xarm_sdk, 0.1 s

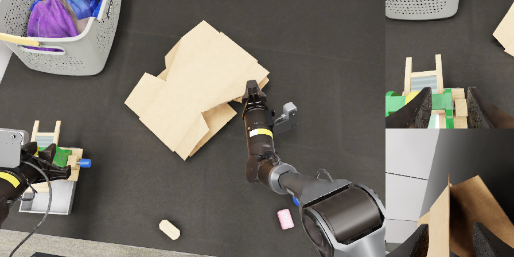R 495 -115 101, 96 12 -24, -20 -26 -94, 40. L 257 314 203, 71 3 -70, 0 -100 -4, 32. Camera 85 -12 854, 36 4 -93, 12 -99 0
right.set_servo_cartesian([494.8, -115.3, 101.4, -104.3, -13.2, -79.9])
right.set_gripper_position(336)
left.set_servo_cartesian([257.3, 313.8, 202.7, -176.7, -45.2, -2.1])
left.set_gripper_position(269)

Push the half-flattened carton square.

right.set_servo_cartesian([512.2, -112.7, 100.1, -103.3, -13.3, -80.0])
right.set_gripper_position(340)
left.set_servo_cartesian([287.1, 254.8, 180.1, -171.3, -51.5, -20.4])
left.set_gripper_position(98)
